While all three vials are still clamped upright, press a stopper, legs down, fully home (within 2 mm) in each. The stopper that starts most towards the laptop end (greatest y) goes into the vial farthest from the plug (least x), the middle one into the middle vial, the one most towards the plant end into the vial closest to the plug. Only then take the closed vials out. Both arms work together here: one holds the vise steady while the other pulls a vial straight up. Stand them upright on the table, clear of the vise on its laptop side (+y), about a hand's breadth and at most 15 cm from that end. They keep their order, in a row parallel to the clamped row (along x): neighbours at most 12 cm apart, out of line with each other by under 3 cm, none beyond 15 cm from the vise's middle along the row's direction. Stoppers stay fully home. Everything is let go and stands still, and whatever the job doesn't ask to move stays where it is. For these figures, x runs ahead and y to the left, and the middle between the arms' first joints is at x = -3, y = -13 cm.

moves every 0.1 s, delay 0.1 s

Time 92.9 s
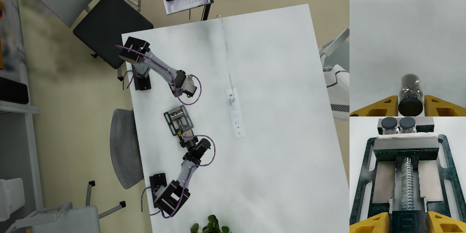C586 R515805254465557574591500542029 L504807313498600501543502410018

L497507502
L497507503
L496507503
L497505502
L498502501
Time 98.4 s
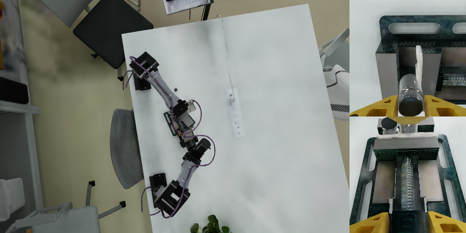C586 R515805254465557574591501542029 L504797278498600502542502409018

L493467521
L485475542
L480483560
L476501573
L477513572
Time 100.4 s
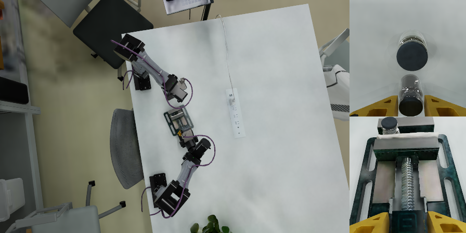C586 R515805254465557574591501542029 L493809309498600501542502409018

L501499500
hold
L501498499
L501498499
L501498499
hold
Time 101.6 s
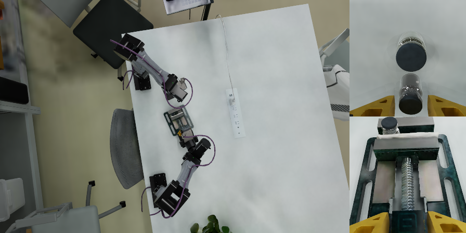C586 R515805254465557574591501542029 L493808309499600501542501409032

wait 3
L500489500
L500479500
L500466496
L500457493
L500462474
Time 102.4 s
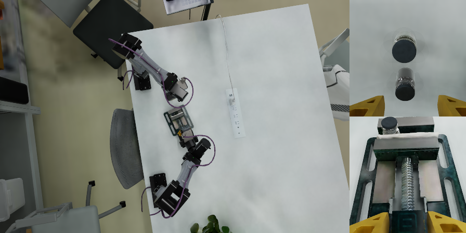C586 R515805254465557574591501542029 L496800307502600498541498409041

L498470458503500504500
L498486443504499505500
L500498438505496506500
L501509445505494505500
L502513452504494504500
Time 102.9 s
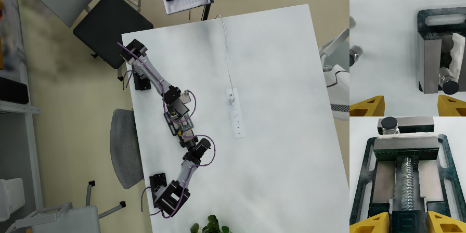C586 R515805254465557574591501542029 L498793287502600498537497407041

L500519470503494503500
L501523481502495502500
L501522489501496501500
L501522492
L499519496
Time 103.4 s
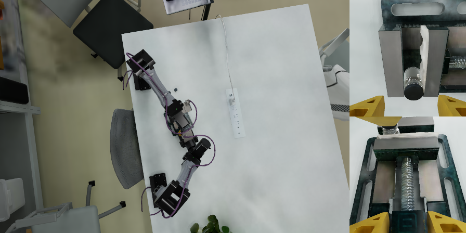C586 R515805254465557574591501542029 L500798277500600499541499409041

L497517498503499502500
L496514499503499502500
L496513499503499502500
L496512499503499502500
L496512500503499502500
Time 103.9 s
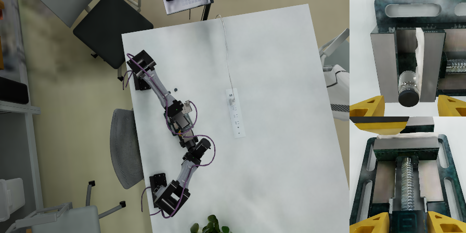C586 R515805254465557574591501542029 L500799276501600499541499409041

L496511500503499502500
L498507501
L499503500
hold
hold
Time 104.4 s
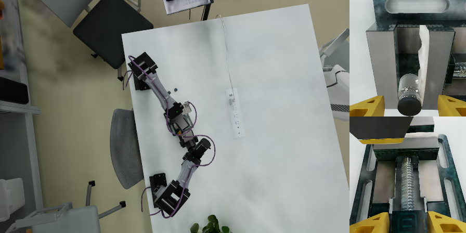C586 R515805254465557574591501542029 L499802276499600501542502409041

hold
L499500501500500500468
L500500501500500500468
L500500500500500500483
L500499500500500500492
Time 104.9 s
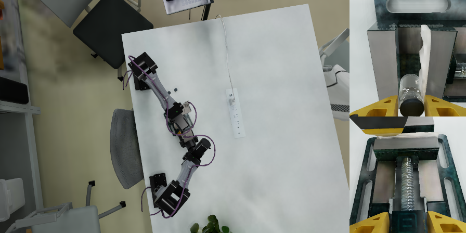C586 R515805254465557574591501542029 L499802276499600502542502409018

L500499500500500500492
L500499500500500500492
L500492500
L500484500
L500476500
L500468500
L500462500
L499461501
L495464510
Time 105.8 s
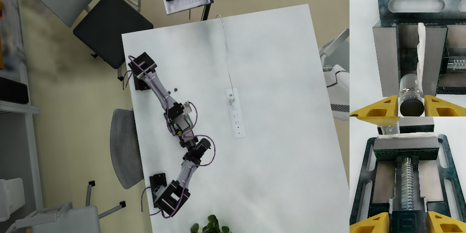C586 R515805254465557574591501542029 L499798276498600503542503409018

L490467520
L480475540
L472484557
L467503569
L469514569
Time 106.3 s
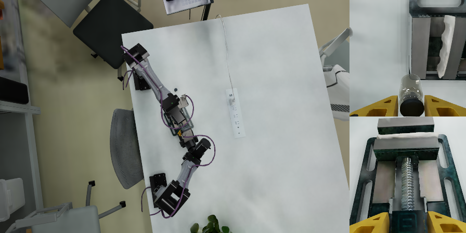C586 R515805254465557574591501542029 L493792286499600501543501410018

L477526553
L486532535497503498490
L498529514495503497490
L504525503495503496490
L509516493494503495490
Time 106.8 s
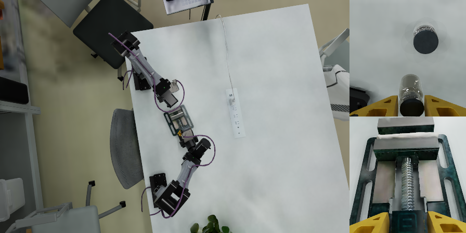C586 R515805254465557574591501542029 L482805307495600506543508410018

L510513492494502495490
L508507494496502496490
L506503496497502497490
L505500497498502498490
L504499498
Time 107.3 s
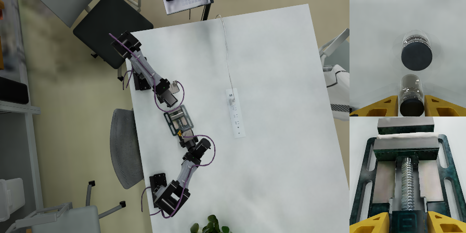C586 R515805254465557574591501542029 L483809305498600502543503410018

L503499499
L502499500
L502499500
L502499500
L502499500
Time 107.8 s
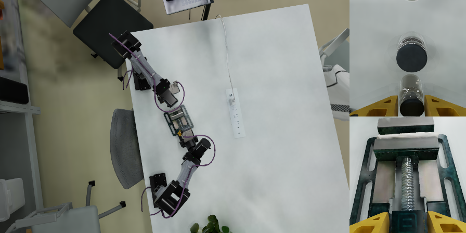C586 R515805254465557574591501542029 L484809305499600501541502409018

hold
hold
hold
hold
R500500500500500500518 L500499499499499500525
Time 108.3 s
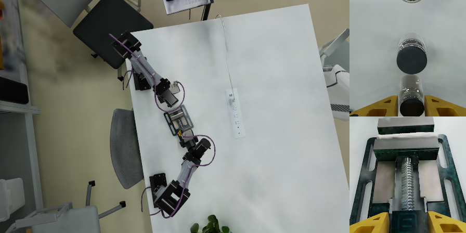C586 R515805254465557574591501542029 L484809305499600501541502409018

R500501500500500500518 L500499499500499500525
R500501500500500500513 L500499499500499500518
hold
R500502500
R500502500
R501493497 L501488499
R502484495 L501477500
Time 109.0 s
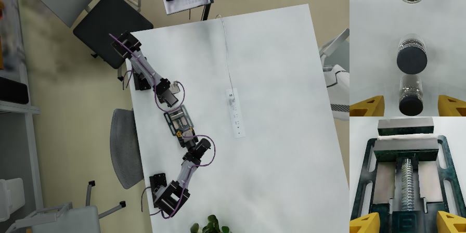C586 R515805254465557574591500542046 L484809305499600501541502409042

R506471486 L503459501
R509459481 L503445504
R515459473 L505442510
R514465467 L506445516503501503500
R507479469499497501500 L505460520505502504500
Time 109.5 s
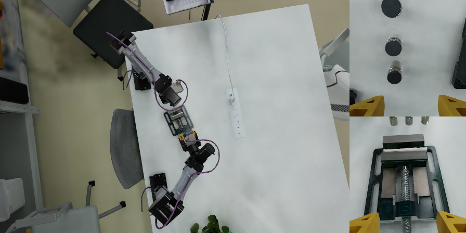C586 R519792248467556576592499540046 L489792302503600497543496410042

R502488473498496502500 L503472520505503505500
R497495483498496501500 L498486516505504505500
R497496490499496500500 L495493512504504505500
R498496495501497499500 L494497507504504504500
R500495498502498499500 L495498505503503503500
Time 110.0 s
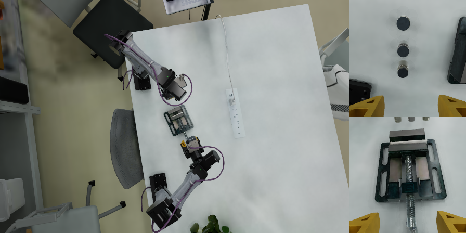C586 R520789241465558574591502541046 L492784306502600498543498410042

R502495499 L496497504503502503500
R503495499 L496497503502502503500
R503495499 L497498503502502502500
R502496500 L498499502
R500498500 L499500502
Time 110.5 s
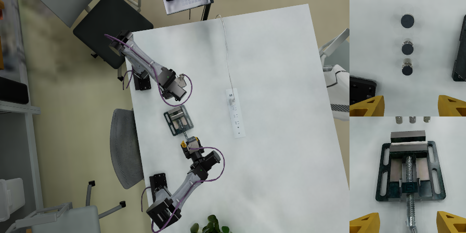C586 R520788241465557574591501542046 L491783307499600500542501409042

hold
hold
hold
hold
hold
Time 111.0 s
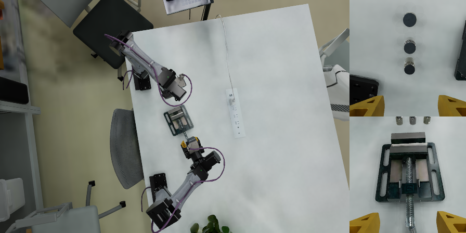C586 R520787241465557574590500543046 L491783308499600501541501409042

hold
hold
hold
hold
hold
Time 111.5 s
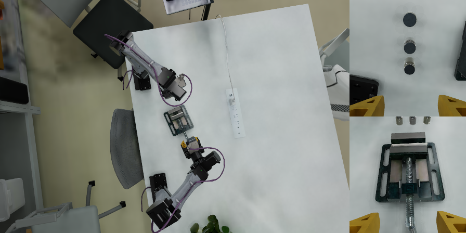C586 R520787241465557574590500543046 L491783308499600501541501409042

hold
hold
hold
hold
hold
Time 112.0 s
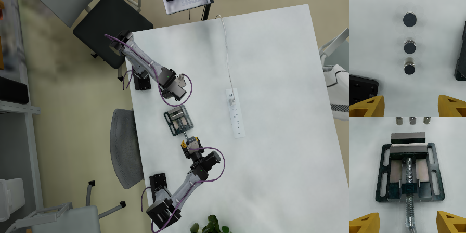C586 R520787241465557574590500543046 L491783308499600501541501409042

done
